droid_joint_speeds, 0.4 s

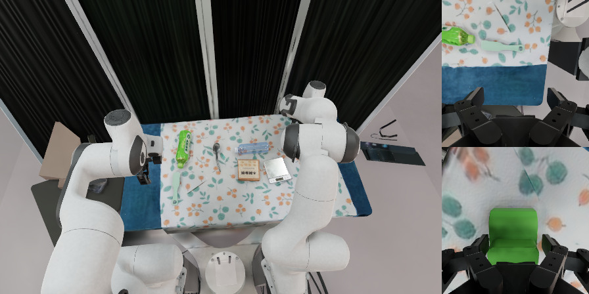R joints -11 42 -9 -96 9 136 -11, 636 -465 39, -3 1 -100, -84 -53 1, 72. L joints 0 -41 0 -153 1 111 44, 326 252 316, -2 2 -100, -100 -1 1, 85. Camera -101 -4 1174, 51 -2 -86, -9 -100 -2

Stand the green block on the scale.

[0.00, -0.01, 0.00, -0.01, 0.00, 0.01, 0.00, 0.78, 0.00, 0.00, 0.00, 0.00, 0.00, 0.00, 0.00, 0.00]
